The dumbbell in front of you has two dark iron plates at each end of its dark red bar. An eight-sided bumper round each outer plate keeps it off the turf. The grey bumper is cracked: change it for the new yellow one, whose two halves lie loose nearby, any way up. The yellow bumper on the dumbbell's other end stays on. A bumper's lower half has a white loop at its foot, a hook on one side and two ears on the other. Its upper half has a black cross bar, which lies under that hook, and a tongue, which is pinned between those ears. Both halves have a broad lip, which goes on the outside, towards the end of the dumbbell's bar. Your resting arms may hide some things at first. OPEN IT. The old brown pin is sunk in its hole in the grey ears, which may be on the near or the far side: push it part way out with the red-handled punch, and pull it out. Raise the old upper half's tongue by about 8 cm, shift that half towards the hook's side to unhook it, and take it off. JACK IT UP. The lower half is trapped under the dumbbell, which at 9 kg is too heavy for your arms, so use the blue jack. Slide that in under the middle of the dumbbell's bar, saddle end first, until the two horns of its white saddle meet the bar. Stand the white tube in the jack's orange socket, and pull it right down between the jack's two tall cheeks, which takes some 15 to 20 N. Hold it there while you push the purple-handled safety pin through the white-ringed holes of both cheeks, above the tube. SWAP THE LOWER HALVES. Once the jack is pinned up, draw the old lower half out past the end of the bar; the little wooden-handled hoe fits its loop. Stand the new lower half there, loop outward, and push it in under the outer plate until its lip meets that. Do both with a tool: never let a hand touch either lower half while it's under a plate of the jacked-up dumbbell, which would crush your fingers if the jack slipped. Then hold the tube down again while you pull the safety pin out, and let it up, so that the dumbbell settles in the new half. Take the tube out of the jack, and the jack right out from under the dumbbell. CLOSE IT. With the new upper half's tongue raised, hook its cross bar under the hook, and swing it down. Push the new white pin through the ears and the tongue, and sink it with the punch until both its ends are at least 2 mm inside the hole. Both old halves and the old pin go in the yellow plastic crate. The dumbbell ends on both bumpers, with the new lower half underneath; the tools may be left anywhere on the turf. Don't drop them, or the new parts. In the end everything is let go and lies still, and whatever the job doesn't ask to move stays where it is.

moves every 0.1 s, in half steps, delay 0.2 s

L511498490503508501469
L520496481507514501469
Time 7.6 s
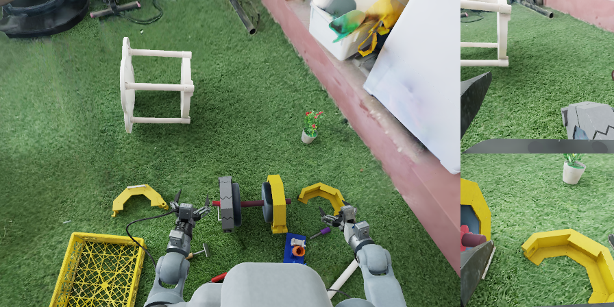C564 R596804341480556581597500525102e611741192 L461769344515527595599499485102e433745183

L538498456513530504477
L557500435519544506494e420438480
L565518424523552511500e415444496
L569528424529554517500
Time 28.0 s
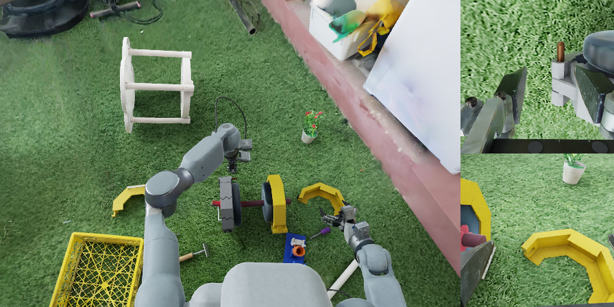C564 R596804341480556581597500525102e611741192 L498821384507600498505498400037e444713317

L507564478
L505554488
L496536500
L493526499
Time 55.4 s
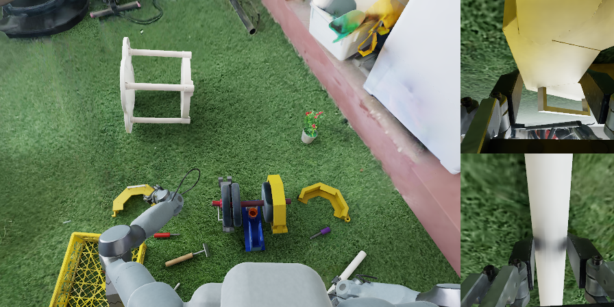C564 R613863266518597519431499573028e644712242 L391855371445572542438498422048e407735282

R500470500 L500468500
R484444513502502504490 L501452502495514512490
R464426523502504508490 L502446504490528525490
R440412542503506514490 L510464497484540535490
R421408551501508520490 L512478494479548542490
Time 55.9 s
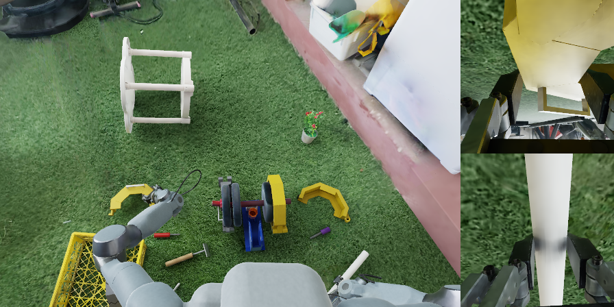C564 R612856266517597518432498574028e646707240 L391850370443570543434492426048e404732282

R414402560502508521490 L510486488478550545490
R416400560501508524490e510454479 L511488490478550545490
R418398560499508525490e509456478 L511490490478548545490
R422398558501508524490 L510490493478548545490
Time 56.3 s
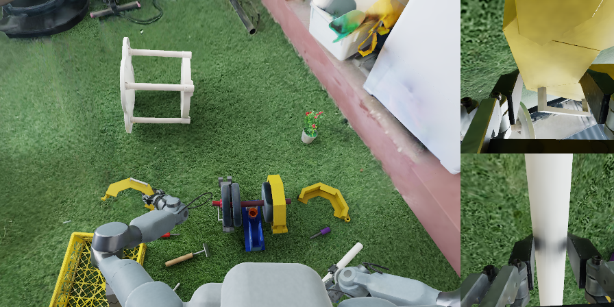C564 R598837276506598517438490578028e649697238 L393846368440560553420460455048e403730284

R420398559499506525490 L510492493478548545490
R423400560499506525490 L508492489478548545490
R424400563500506527490 L508494489478548545490
R425400560498506528490 L506496490478550545490e496496500
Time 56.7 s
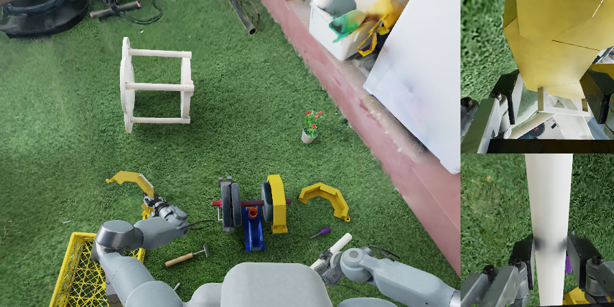C564 R584820284491598515445482581028e650689235 L395845365442551563427433487048e404729286

R427400564497506526490 L507498492478550545490e496496500
R425400565497506526490 L502502486479546547490
R423402564499504530490 L500504487479548547490
R423404564498504530490 L505504493479550547490
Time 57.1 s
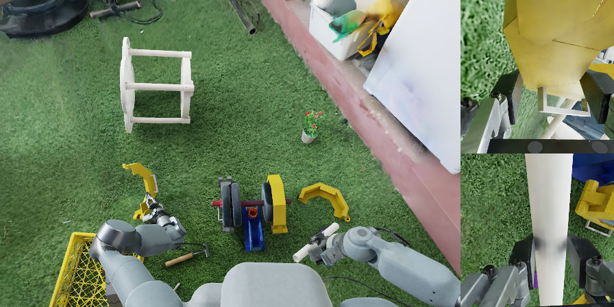C564 R567797297470595512455475586028e650686235 L398846362453546576459413527048e404728288

R425408565496506531490 L504504494479548547490
R422410567496506531490 L505506493480548544490
R422414567495504534490e490550541 L504508496480548544490
R418414568492504538490e486558547 L503508496480546544490
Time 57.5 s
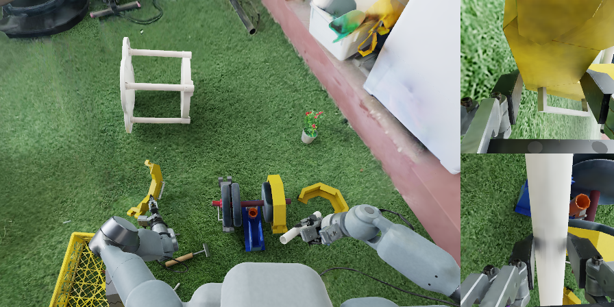C564 R551778308450586510466469589028e650690240 L399849359467546583502413549048e406726290

R414426569488506542490 L504510498485538537490
R410432570485506546490 L503510501489532530490
R412464569479506551490 L499520503495518516490
R413494567473508557490 L496526509501506506490
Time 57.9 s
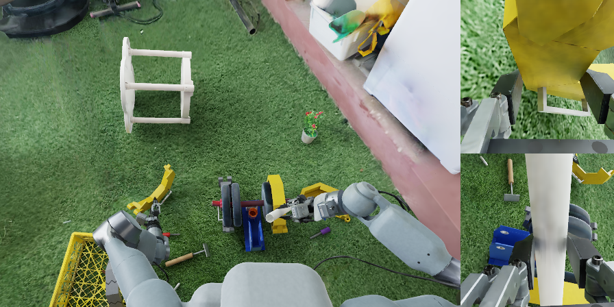C564 R532761321427568506478468592028e646702249 L401852356479551584541427554048e409725294

R439560544466508549490 L496524506e527526500
R464606523465506538490e441604521 L498516505e521518503
R488614506472504523490e450584507 L497500508501502502530
R497594504480504514490 L497498504500502500530
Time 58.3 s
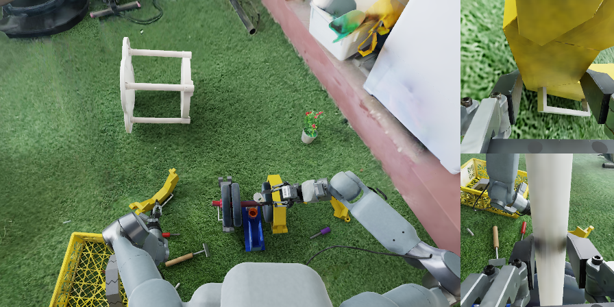C564 R517762331407537499491480598028e638718260 L401858356481551584547429553048e413729295

R503560505492502506490 L498498501500500500527
R498540501 L497500499500500500509
R497518499 L496500497
R498508496 L497500499
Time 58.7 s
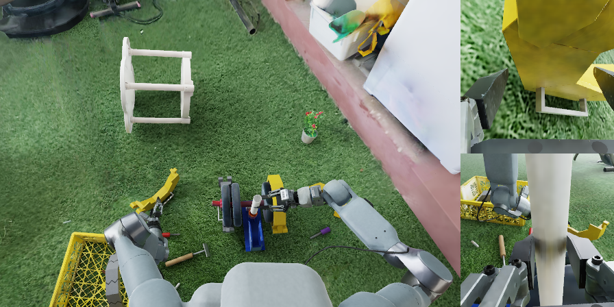C564 R516778332404528497494490599028e631729261 L401858357482551584547429553076e414729295

R497504495 L495500498e507500505
R496502496 L495500498
R496502496
R496502496 L502498504
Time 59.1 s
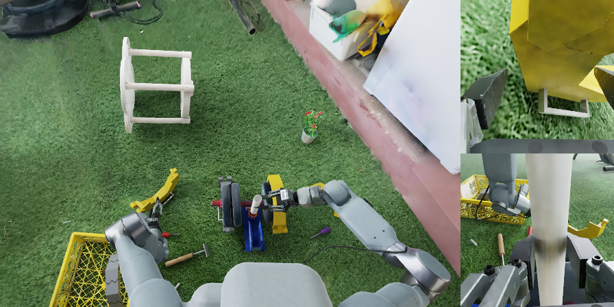C564 R516780333404528497495490599028e630730261 L400858357482551584547429553077e415729296

R496502496
R496502496
R498502496
hold
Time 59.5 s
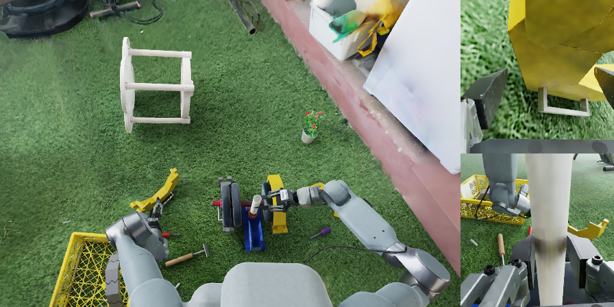C564 R516780333404528497494490599028e630730261 L401858357482551584547429553077e415729296

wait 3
L501492488
L504484473
L508472444
L513464424
L525466434497482495493e485472510
